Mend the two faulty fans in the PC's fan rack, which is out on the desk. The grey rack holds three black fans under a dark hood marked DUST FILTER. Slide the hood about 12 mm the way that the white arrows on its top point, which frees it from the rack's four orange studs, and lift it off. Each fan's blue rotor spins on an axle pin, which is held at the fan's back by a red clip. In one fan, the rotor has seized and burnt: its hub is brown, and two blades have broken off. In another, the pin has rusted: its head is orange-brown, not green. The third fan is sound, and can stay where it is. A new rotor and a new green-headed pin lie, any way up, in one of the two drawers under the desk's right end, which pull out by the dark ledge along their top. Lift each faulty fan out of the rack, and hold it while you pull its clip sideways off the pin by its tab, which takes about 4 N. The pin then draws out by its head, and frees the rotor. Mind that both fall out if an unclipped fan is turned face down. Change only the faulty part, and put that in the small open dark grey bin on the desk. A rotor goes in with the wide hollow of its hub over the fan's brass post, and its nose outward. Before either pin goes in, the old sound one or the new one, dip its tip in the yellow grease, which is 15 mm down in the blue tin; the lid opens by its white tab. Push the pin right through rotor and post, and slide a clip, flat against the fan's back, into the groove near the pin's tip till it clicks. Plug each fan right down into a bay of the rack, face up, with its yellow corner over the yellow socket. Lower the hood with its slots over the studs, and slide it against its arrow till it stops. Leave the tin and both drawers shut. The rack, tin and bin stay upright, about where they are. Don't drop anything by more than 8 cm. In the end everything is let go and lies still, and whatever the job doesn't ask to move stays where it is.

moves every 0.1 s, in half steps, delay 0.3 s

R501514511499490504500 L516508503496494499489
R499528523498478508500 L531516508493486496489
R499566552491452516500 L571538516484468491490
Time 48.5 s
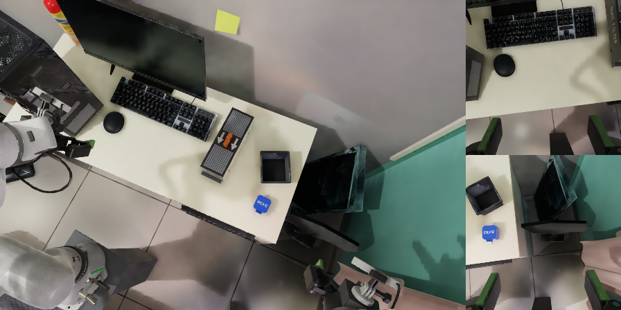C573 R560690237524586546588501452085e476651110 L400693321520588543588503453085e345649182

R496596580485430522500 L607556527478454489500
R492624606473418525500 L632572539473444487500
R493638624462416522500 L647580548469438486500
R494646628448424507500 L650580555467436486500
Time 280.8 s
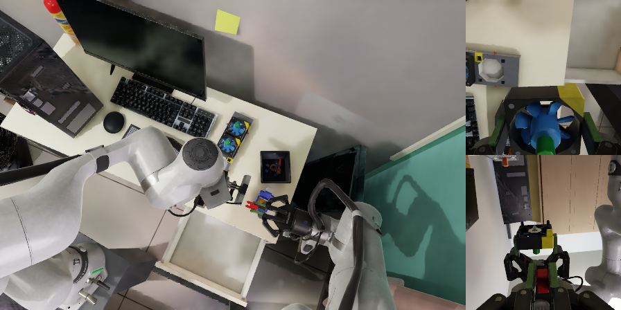C573 R513736280405495531469498405012e537641204 L481730294498600501469500405072e384625239

R423498526 L482488490495504494490
R447498517501506496490 L484492491495504494490
R465498510501506496490 L484494491497504495490
R482500505501506496490 L484494491497504495490
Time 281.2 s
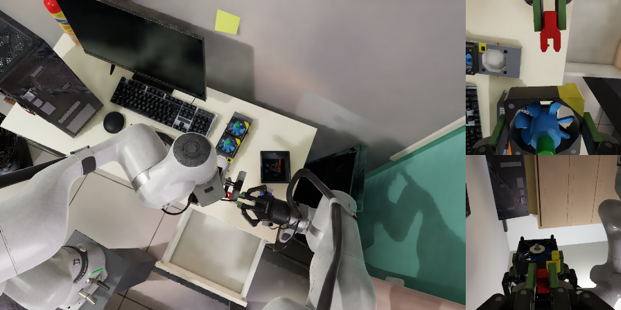C573 R496734287405490529471499404012e534642208 L478725295498600502470501405072e381624235

R492502504501506496490 L484494491497504495490
R497504503501506496490 L485494493
R496504505501506496490 L486494498
R497504503501506496490 L492496500
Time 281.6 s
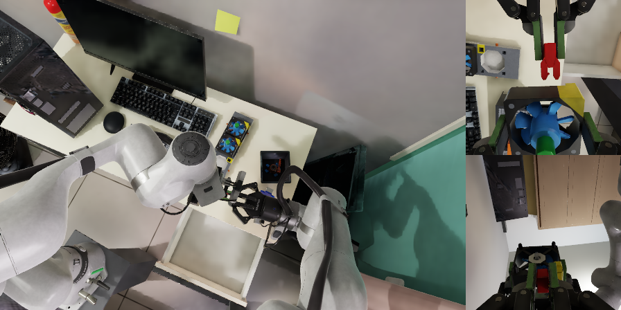C573 R492733288405490528472499404012e531641208 L478725294499600500470500405072e381624234

R497504503501506496490
R495502503
R496500501 L506504502
R496500501 L508504502
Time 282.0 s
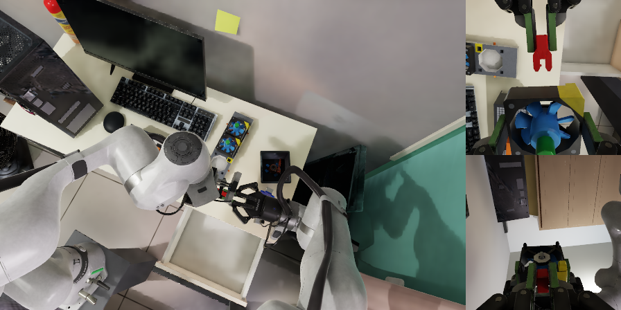C573 R492734288405491530470499405012e531641208 L476724294500600500469500405072e379624232

L508504502
L508504502
L508504502
L506504502
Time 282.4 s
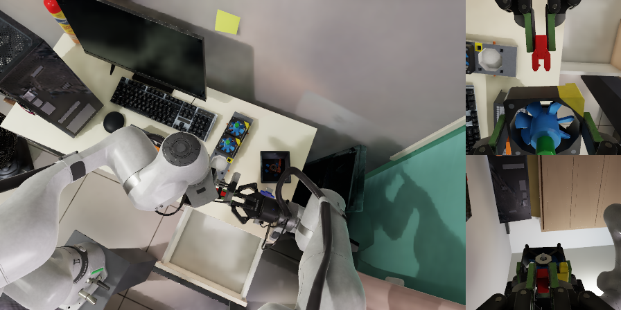C573 R491734288405492531469500405012e530640207 L476724294500600500469500405072e379624231

L506504502
L504504499
L504504499
L504502499
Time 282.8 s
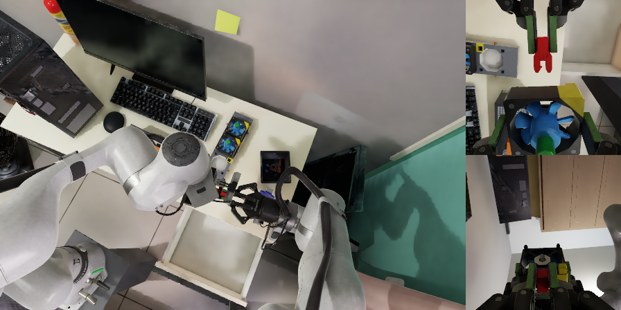C573 R491734288405492531469500405012e530640207 L476724294500600501469501405072e379624231

hold
hold
hold
L502496501
L502496501
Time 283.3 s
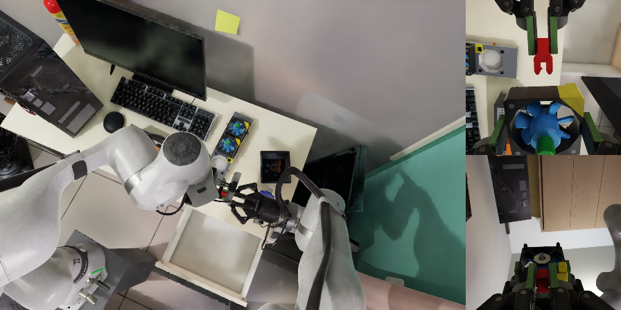C573 R491734288405492531469500405012e530640207 L476725294500600500469500405072e379624232

R488500505 L502496501
R476498509 L502496501
R462498513500498500490 L502498501
R452498514
R459494510500496500490
R469490507
R482486503
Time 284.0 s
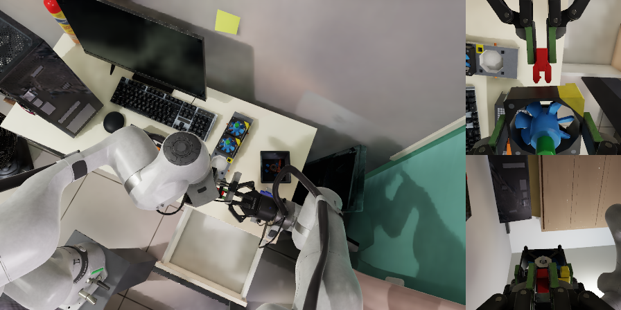C573 R488733290405491531469500405012e529640208 L476725294500600500469500405072e379624232

R491484503
R496486501
R497486501
R498488499
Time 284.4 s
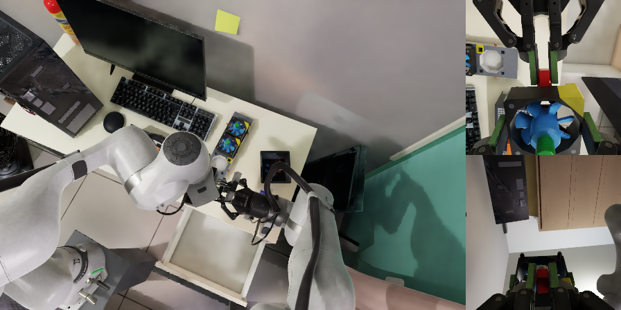C573 R483733291405491530470500405012e528640208 L476725294500600500469500405072e379624232

R498490499
R496492499
R496492499
R496492499
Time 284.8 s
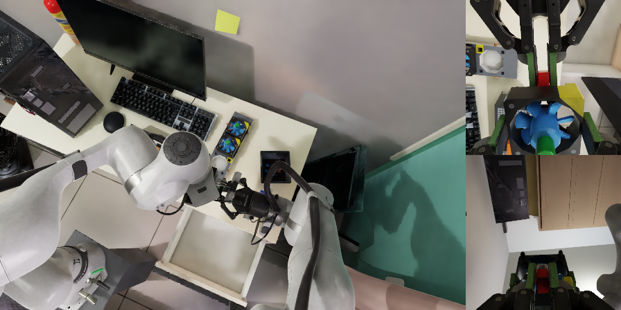C573 R483732291405491530470501405012e528640208 L476725294500600500469500405072e379624232

R499494497
R499496497
R499496497
hold
hold
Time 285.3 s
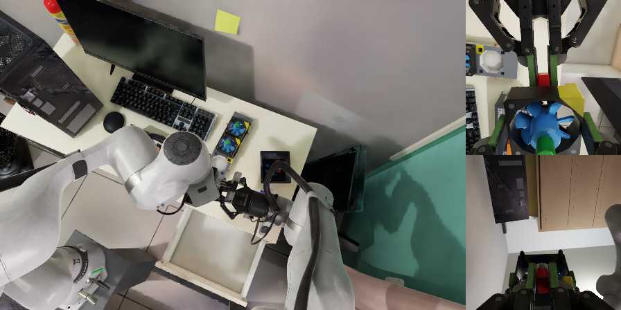C573 R483731291405491530470501405012e527639207 L477725294501600500469500405072e379624232

hold
hold
hold
hold
